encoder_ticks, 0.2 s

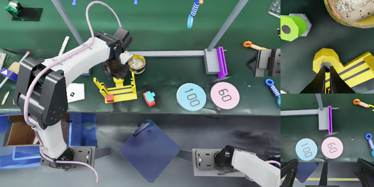R joints -13 76 90 -78 -7 -11, 281 -351 294, 45 3 -89, 0 -100 -3, 90. L joints -29 121 91 -59 0 0, 350 119 47, 0 0 -100, -48 -88 0, 6. Camera 55 3 715, 30 2 -95, 2 -100 -2
1903,2909,3071,1159,1967,1927,90,1718,3430,3078,1376,2046,2049,6

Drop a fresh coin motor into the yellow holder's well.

1903,2909,3071,1159,1967,1927,90,1719,3431,3070,1384,2046,2049,2
